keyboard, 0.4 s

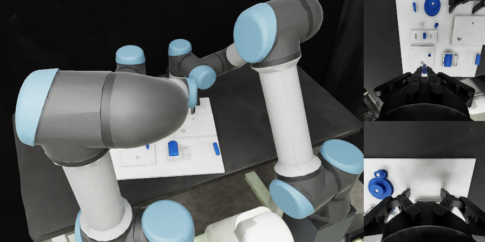R -8 962 1079, 0 100 0, 100 0 8, 85. L -138 848 856, 0 100 0, 100 0 9, 15. Camera 974, 0 68 73, 100 0 0

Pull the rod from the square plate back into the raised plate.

R> a1 r4 w1 L> x15
